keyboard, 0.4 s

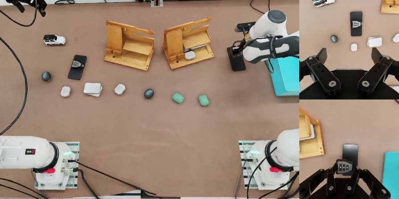R 468 975 594, -2 99 15, 99 0 12, 61. L -487 626 585, -6 100 -4, 97 5 -22, 88. Camera 1045, -3 95 32, 100 3 0

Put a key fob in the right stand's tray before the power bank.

R> a104 r1 w12 q7 x40
